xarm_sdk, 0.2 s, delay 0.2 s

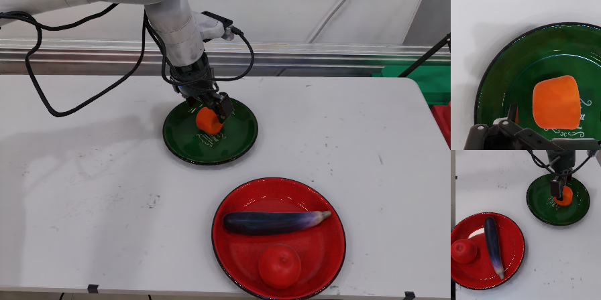R 625 129 59, 26 -4 -97, -14 -99 0, 88. Camera 141 -191 627, 55 31 -77, 48 -88 -1
arm.set_servo_cartesian([625.3, 129.3, 58.6, 179.9, -15.0, -8.3])
arm.set_gripper_position(850)

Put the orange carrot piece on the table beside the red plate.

arm.set_servo_cartesian([633.4, 128.3, 23.5, 180.0, -14.5, -8.4])
arm.set_gripper_position(818)
